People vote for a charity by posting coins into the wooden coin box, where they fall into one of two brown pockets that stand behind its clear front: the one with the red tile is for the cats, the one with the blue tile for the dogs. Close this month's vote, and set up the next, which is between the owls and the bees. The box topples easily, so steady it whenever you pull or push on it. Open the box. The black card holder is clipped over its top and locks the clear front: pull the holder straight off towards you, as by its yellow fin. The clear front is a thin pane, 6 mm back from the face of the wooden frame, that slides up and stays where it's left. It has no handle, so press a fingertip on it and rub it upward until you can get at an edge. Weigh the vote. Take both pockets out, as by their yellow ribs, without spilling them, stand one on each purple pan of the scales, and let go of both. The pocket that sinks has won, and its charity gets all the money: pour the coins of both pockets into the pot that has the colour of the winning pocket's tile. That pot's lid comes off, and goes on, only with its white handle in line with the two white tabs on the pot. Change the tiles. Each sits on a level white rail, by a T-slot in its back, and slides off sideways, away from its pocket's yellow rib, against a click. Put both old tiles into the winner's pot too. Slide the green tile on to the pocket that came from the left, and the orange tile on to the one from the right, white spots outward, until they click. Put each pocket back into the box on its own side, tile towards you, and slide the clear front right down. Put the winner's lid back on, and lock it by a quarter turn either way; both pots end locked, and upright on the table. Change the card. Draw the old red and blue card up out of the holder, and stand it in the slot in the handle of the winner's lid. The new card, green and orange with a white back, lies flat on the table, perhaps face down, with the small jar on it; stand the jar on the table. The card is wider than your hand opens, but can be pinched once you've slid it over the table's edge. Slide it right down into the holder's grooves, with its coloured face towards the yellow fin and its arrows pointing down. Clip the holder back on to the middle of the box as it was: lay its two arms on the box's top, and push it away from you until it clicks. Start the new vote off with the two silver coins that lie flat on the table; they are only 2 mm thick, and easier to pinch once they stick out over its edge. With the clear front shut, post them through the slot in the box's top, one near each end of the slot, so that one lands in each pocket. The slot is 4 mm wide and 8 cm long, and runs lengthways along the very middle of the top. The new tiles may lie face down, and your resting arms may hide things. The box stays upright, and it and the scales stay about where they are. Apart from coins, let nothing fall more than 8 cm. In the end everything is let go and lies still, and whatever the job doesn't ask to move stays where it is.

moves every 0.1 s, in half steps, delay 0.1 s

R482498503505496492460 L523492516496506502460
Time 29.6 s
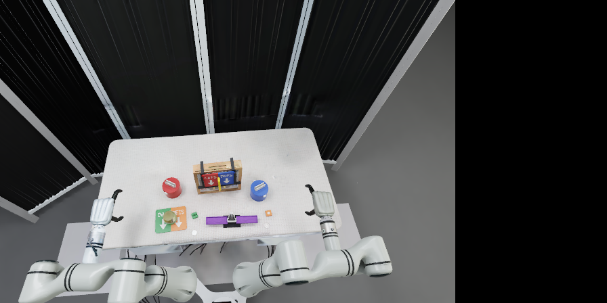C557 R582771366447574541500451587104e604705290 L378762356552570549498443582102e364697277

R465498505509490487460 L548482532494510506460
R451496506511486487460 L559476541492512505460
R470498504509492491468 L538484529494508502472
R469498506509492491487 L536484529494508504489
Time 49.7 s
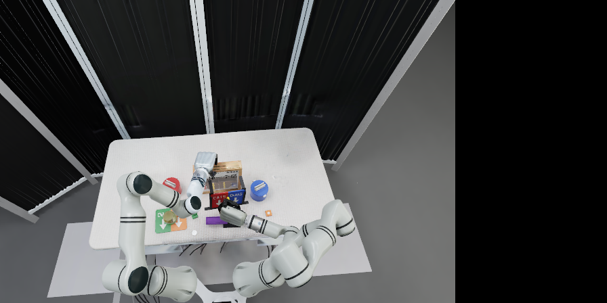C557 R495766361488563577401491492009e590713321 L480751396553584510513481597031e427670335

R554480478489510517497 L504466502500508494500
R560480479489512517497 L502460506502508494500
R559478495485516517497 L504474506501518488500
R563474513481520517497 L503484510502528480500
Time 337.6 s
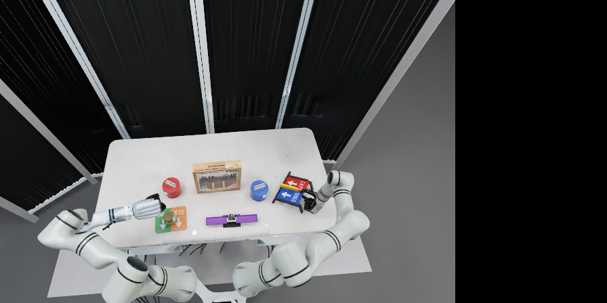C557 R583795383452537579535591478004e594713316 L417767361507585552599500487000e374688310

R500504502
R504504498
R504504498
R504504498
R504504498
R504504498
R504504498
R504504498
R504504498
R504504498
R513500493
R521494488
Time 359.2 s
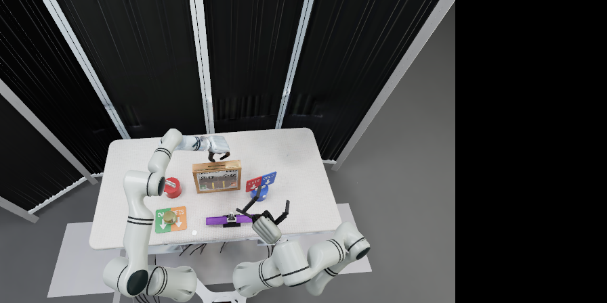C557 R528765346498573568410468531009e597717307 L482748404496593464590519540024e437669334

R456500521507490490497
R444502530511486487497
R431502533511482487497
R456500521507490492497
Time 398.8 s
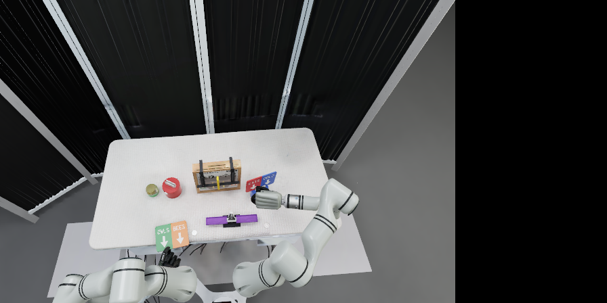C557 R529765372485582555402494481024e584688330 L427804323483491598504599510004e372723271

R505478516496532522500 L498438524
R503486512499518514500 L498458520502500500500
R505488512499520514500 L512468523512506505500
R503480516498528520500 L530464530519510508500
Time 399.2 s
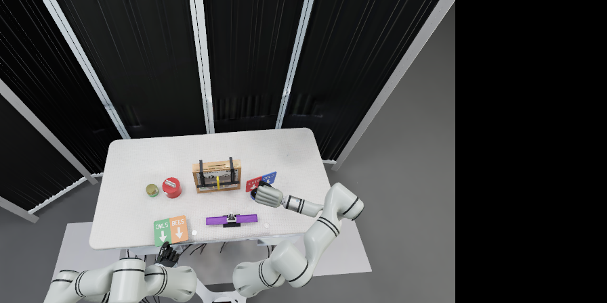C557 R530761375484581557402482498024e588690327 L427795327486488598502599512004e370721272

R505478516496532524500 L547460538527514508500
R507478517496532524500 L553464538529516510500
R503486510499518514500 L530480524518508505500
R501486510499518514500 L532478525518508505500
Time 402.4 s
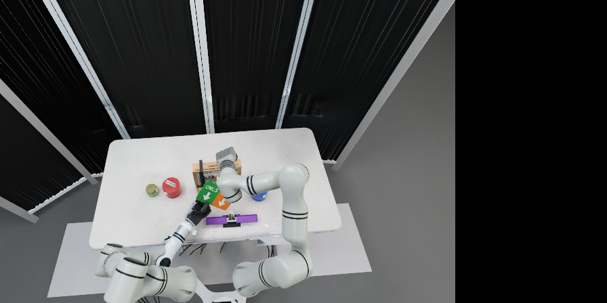C557 R491742384492597479477519595024e540659335 L473766361553419527507536593004e391740298

R479500460478520498500
R485502467482516497500
R489500481490508499500
R491500485492506499500
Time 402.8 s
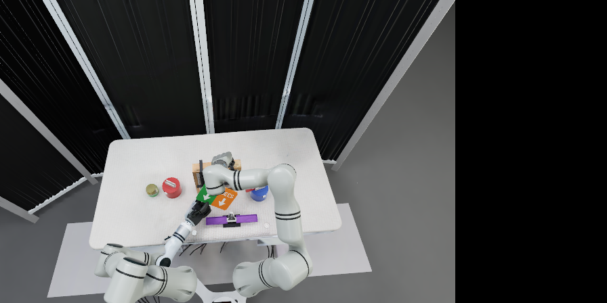C557 R488742378490594468488531594024e533659335 L473766361553419527507536593004e391740298

R493500485490508497500
R491500483490508499500
R491500483492508499500
R493500485492508499500
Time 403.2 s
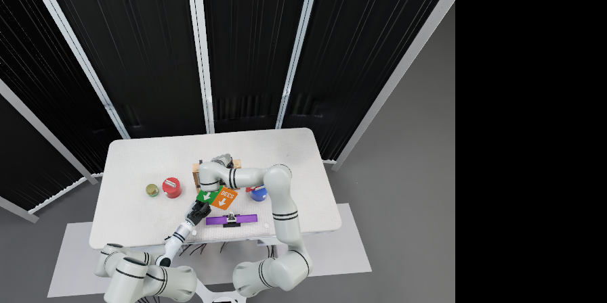C557 R487742375489592463494537593024e530660335 L473766361553419527507536593004e391740298

R491502485490506499500
R493500487492506497500
R495500492
R498502496
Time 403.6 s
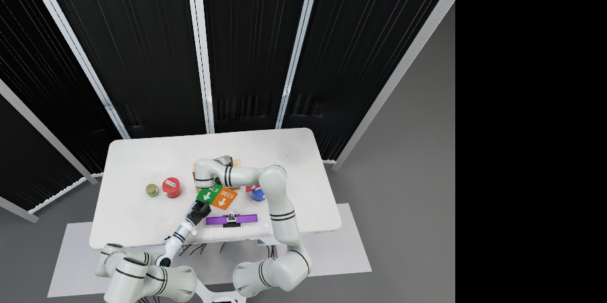C557 R486742373488590459498541591025e527661335 L473766361553419527507536593004e391740298

hold
hold
R507514492
R511526487
R511524487500502498500
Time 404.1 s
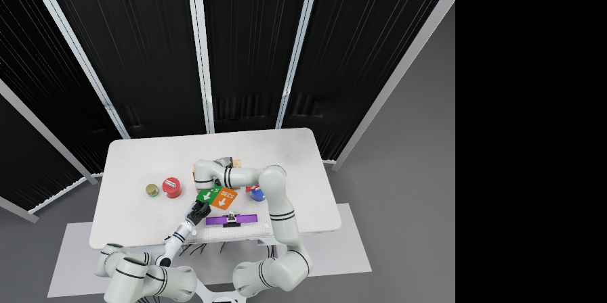C557 R487744371488590459498541591025e527661335 L473766361553419527507536593004e391740298

R509520491
R509518493
R508516495
R506512494
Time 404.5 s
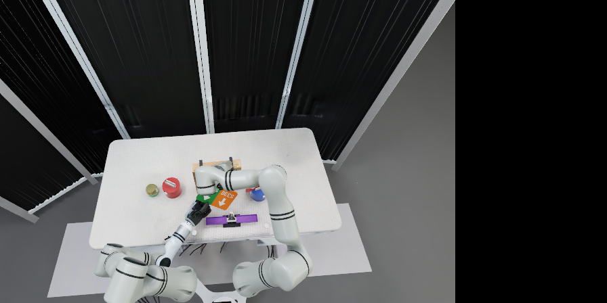C557 R488748370488591459499541591025e528662336 L473766361553419527507536593004e391740298

R504512494
R504512496
R504512496
R504506498
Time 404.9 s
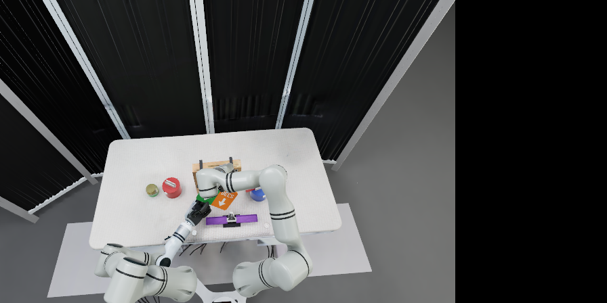C557 R489750369488591459499541591025e528663336 L473766361553419527507536593004e391740298

hold
R502504500500500500474
R502506498500500500474
R502504498
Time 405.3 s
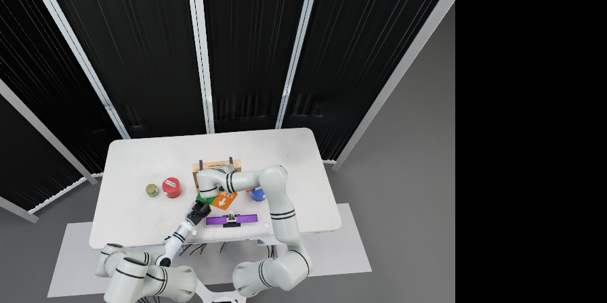C557 R489751369488591459499541591004e528663336 L473766361553419527507536593004e391740298

hold
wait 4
L500500500500500500526
L500500500500500500526
L500500500500500500514
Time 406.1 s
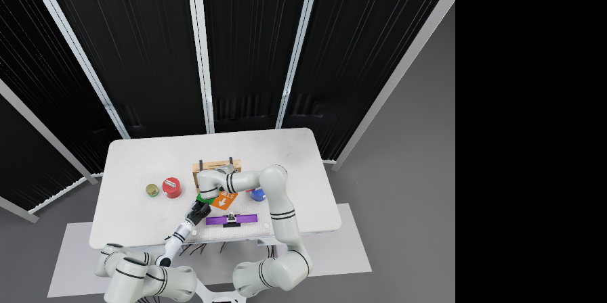C557 R490751368489590459499541591004e528663336 L473766361553419527507536593018e391740298

L500500500498500500505
hold
hold
L498504502
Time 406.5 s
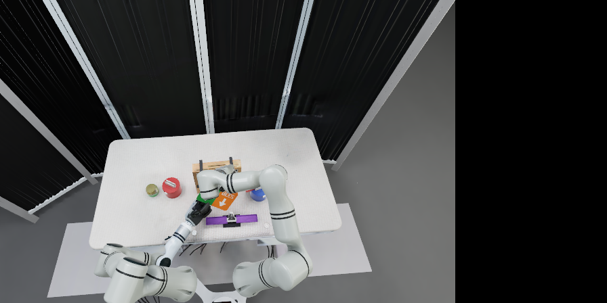C557 R490751368489590459499541591004e528663336 L473766361552419527507536593020e390740298

L486510499
L476514498
L472516496
L484510497
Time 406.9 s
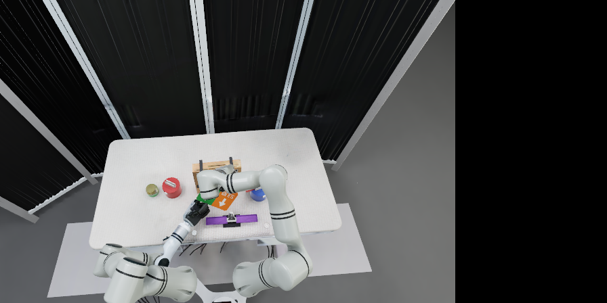C557 R490751368489590459499541591004e528663336 L470768361552419528507536593020e390739298

L488510497
L486508499
L484510499
L484510497
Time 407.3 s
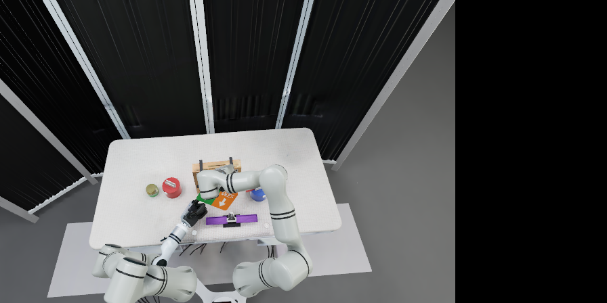C557 R490751368488590459499541591004e528663336 L468769361552419527507536593020e389739298

L484510497
L486508497
L490506499
L496504500
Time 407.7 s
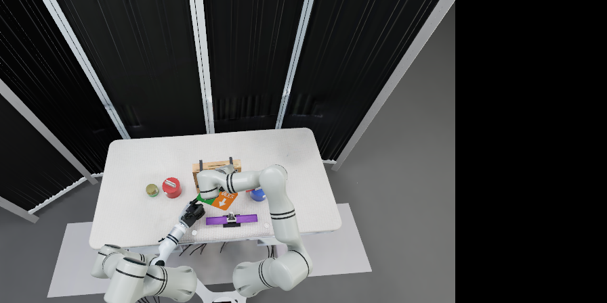C557 R490751368488590459499541591004e528663336 L465770360552419528507536593020e389739297

hold
hold
hold
R495482514511496489500 L494510494507506515477
R492464527520490477500 L493518489516512527477
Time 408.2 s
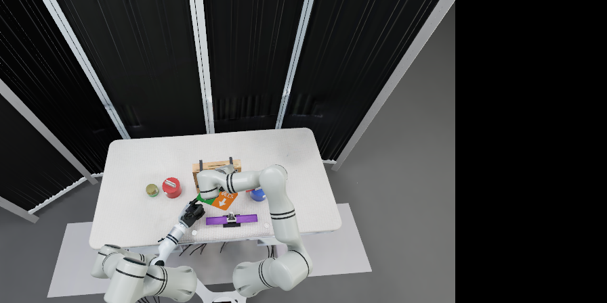C557 R490749370491592462499539592004e526663335 L465771360556421525507535593008e388738298

R488458529524488474500 L491520489518512531500
R492460529524490474500 L493518487518512531500
R492460529524488474500 L493520487517514533500
R492458531524488474500 L491520489517514533500
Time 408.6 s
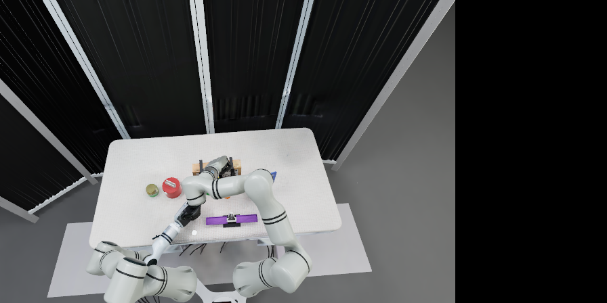C557 R487740376512597478497522597003e516663331 L464775357574434510509524597000e386734300

R492458531524490474500 L491520489518514531500
R492460531524490474500 L493520487517514533500
R492460529524488474500 L493520487517514533500
R490458529524488474500 L493518487516514531500
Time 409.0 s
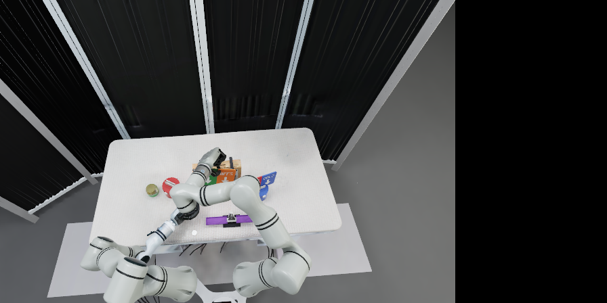C557 R485732383531595497491506599003e508664327 L462779355588453494514514598000e383729303

R495476518515494485500 L493518487516514531500
R500494504504498496500 L493518487516514531500
L493520489518512531500
L493518487518512531500
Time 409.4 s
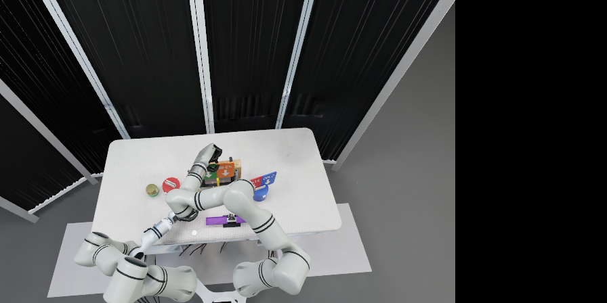C557 R484728385537593504488501599003e504665325 L460783352595477481521505598000e380724305

L493518487516514531500
L493518489516514531500
L493518487516514531500
L493516487516512531500
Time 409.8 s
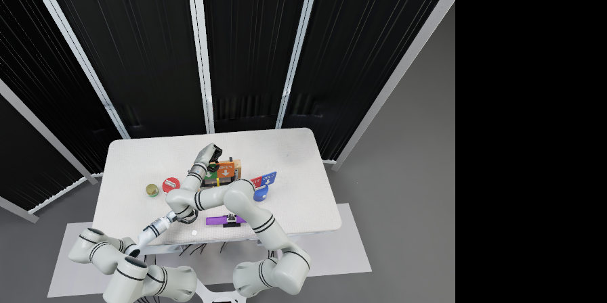C557 R484728385537593504488501599003e505665325 L459788349595503470530499595000e378719306

L491516491516512531500
L493516491516512529500
L493516491516512531500
L493516489516512531500
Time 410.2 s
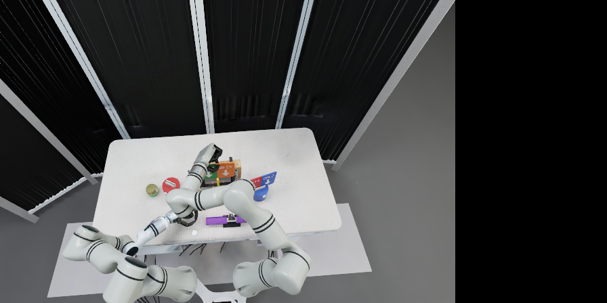C557 R484728385537593504488501599003e505665325 L458791347588530463540495591000e376714307

L493516489516512529500
L495516490514510529500
L495516490514510529500
L493516487514510529500
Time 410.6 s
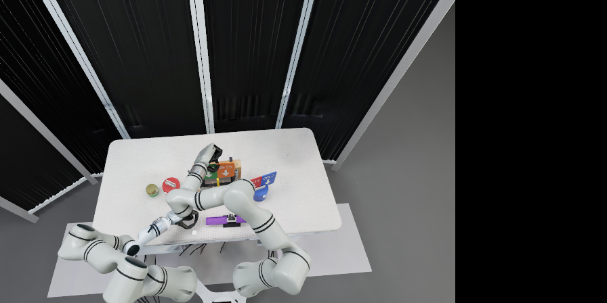C557 R485728385537593504488501599003e505665325 L456795345575554461550494586000e374711306

L493518487514512529500
L495516486514510529500
L495514488514510527500
L499512488508506521500e505500510
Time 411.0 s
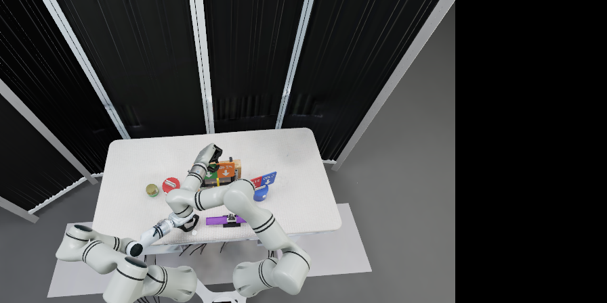C557 R485728385537593504488501599003e505665325 L454799342556574463559496581000e374710306

L499512492507506517500
L501510490507506515500
L499510490509508519500
L501510488509506517500
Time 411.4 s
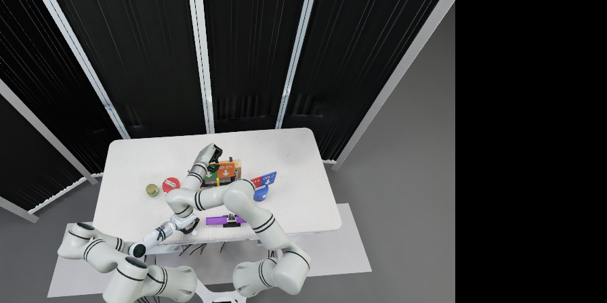C557 R485728385537593504488501599003e505665325 L453802341542584466564499577000e375710307

L503506492505504510500
L502504494
hold
hold
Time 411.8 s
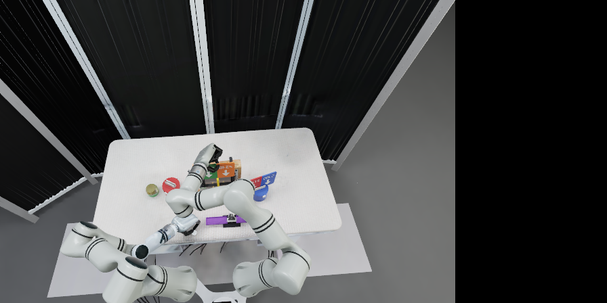C557 R485728385537593504488501599003e505665326 L453802340538587468565500576000e376711309

hold
R497500514
R496498528500502498500
R494500532
R494502526
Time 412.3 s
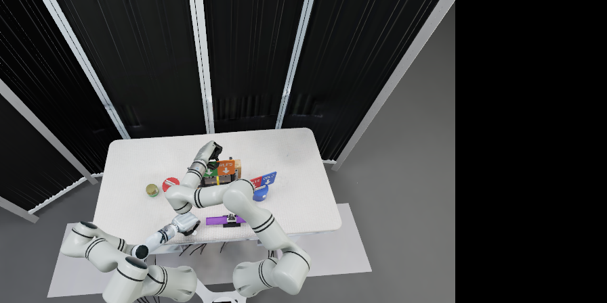C557 R484728389538592503489501599003e504667326 L453802340538587467565500576000e376711309

R494504520
R495504516
R495510508
R498516502
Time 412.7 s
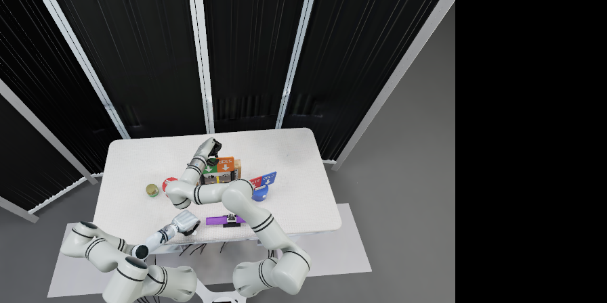C557 R484729392538592503489501599003e504668327 L453802340538587467565500576000e376711309

R498520500
R498518500
R498514502
R498512500
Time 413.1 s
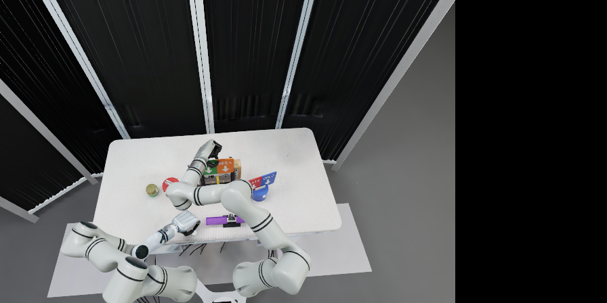C557 R484732392538592503489501599003e503670328 L453802340538587467565500576000e376711309

R498514500
R500518498
R500510500
hold
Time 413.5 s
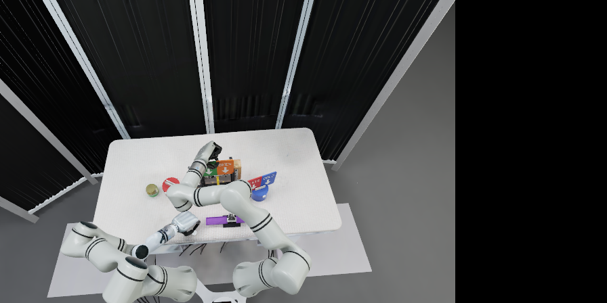C557 R484734392538593503489501599003e503671328 L453802340538587467565500576000e376711309

hold
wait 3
R498520500498498500500
R498538498
R500548498
